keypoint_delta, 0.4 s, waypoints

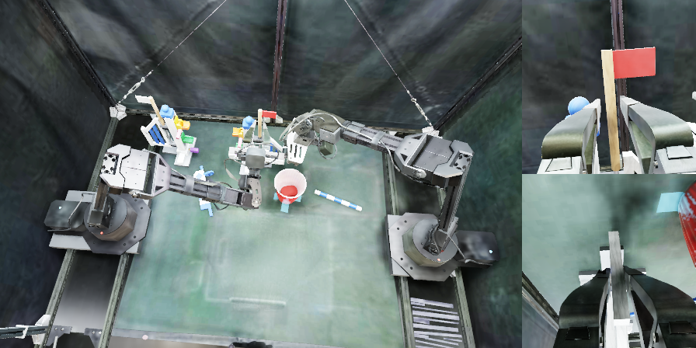R 91 897 481, -25 97 4, -15 0 -99, 12. L 6 722 487, 12 -25 96, 99 1 -12, 19. Camera 984, 1 91 42, 100 -1 0

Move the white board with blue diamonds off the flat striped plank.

R500500500502500512499500488 L500500500501499500501499500
